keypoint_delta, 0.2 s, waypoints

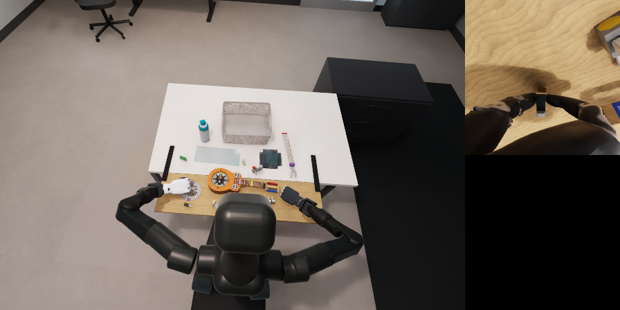R 342 1269 469, 13 97 22, -85 -1 53, 7, tips -16 99 165, -15 135 175, -33 104 137, -39 104 115, -53 104 115. L -232 1227 512, 21 95 23, 97 -19 -13, 40, tips 42 104 149, 42 168 146, 50 116 106, 63 116 91, 86 113 82. Camera 1286, 2 86 52, 100 -2 0

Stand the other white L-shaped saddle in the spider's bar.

R500480499494500503506500496 L500500500505499499496501500t500501500i500499500l500500500
